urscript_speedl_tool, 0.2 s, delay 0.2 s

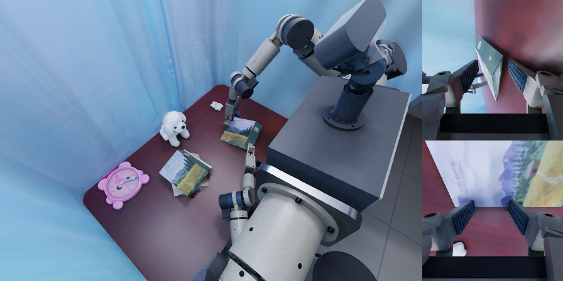R 107 806 661, -1 100 1, -45 0 -89, 55. L 195 783 466, 19 40 90, -9 91 -39, 50. Camera 821, 0 83 56, 100 0 0

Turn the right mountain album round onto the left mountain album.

speedl(in_tool([-0.002, 0.002, -0.002, -0.02, 0.01, 0.00]), a=5) # right
rq_move(103) # right
speedl(in_tool([0.000, 0.000, 0.000, 0.00, 0.00, 0.00]), a=5) # left
rq_move(82) # left
